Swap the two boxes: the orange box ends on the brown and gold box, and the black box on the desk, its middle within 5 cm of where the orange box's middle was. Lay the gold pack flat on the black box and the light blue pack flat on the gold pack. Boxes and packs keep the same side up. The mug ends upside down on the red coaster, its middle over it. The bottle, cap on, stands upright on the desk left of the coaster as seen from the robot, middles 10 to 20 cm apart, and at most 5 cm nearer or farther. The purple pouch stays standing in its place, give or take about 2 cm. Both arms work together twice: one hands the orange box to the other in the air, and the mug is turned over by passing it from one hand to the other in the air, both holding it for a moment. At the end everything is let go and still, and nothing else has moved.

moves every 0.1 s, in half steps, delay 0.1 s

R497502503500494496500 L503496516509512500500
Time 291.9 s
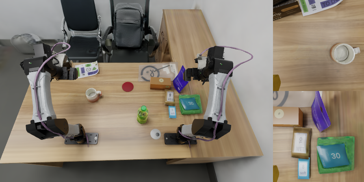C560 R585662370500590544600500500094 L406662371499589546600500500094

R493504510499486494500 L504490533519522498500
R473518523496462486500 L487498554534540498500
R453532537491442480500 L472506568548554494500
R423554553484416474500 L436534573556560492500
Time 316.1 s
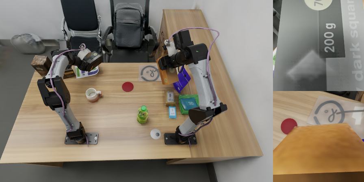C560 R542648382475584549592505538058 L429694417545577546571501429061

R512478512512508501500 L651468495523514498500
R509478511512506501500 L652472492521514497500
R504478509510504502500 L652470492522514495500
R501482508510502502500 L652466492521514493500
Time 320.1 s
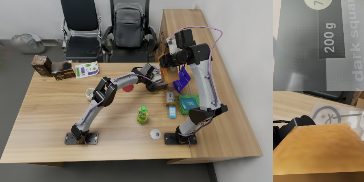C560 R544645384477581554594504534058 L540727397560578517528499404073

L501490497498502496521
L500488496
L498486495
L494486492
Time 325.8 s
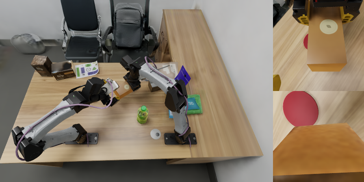C560 R494700379482598512558520421058 L471683360550564558560523423094

L529560531
L531552530
L532546527
L531548525499504498500
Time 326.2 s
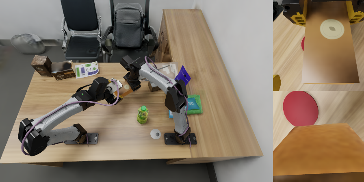C560 R494700379482598512558520421058 L475690366550565557560523423094

L524552520496502502500
L519554513493502503500
L511546504493502503500
L505538498494504505500
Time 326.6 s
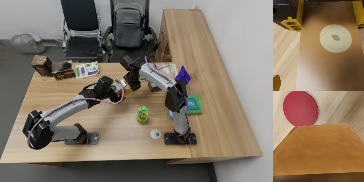C560 R494700379482598512558520421058 L479695369549566557559522423094

L501530493495504502500
L499528492495504502500
L498526490495502502495
L498528490494502505495
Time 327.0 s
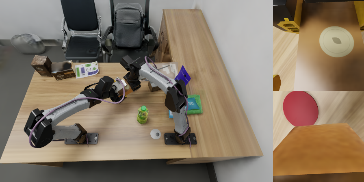C560 R494700379482598512558520421058 L479696370550565557559522423092

L497530488494502505490
L498526490494502505490
L499518492496502502490
L500506496498502501490
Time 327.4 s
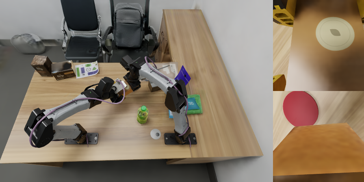C560 R494700379482598512558520421058 L479699369549568555559521422079

L501502497500502500490
L502498499500502500490
L500498500500500500490
L500498500500500500490
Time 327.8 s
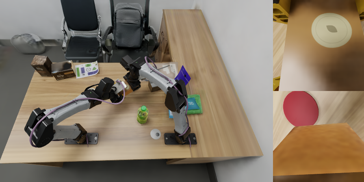C560 R494700379482598512558521421058 L479699368549568554558521421066

L498498501500500500490
L498498501500498500490
R503502497 L498498501500498500490
R503502497 L498498501500498500490
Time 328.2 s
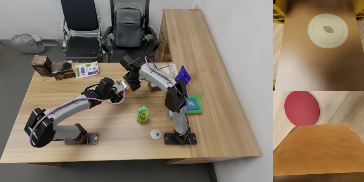C560 R493700379481597512558521421058 L479699368549568554558521421057

L498498501500498500490
L498498501500498500495
L498498501500500500495
L498498501500500500495
